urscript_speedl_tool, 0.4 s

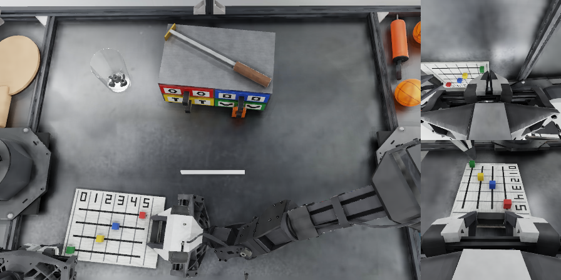R -125 669 1, -86 50 7, 8 -1 100, 43. L -317 659 -34, 3 95 31, -99 0 10, 0. Camera 688, -1 96 29, 100 1 0

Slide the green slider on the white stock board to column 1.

speedl(in_tool([0.000, 0.000, 0.000, 0.00, 0.00, 0.00]), a=5) # right
rq_move(255) # right
speedl(in_tool([-0.001, -0.017, 0.001, 0.00, 0.00, 0.00]), a=5) # left
rq_move(255) # left
